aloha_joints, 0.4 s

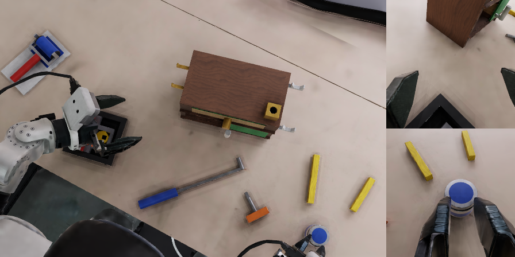R joints 28 -19 -7 -48 32 36 -19, 206 -230 39, 85 -17 -50, -20 -98 0, 25. L joints 13 35 16 -28 -35 34 -38, 233 160 53, 68 -62 -39, -55 -79 27, 82. Camera 146 -27 832, 17 10 -98, 50 -87 0
[0.222, 0.612, 0.287, -0.491, -0.616, 0.601, -0.666, 1.00, 0.487, -0.333, -0.118, -0.846, 0.557, 0.622, -0.326, 0.30]

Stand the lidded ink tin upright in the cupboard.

[0.222, 0.612, 0.287, -0.491, -0.616, 0.601, -0.666, 1.00, 0.493, -0.336, -0.117, -0.846, 0.557, 0.621, -0.326, 0.29]
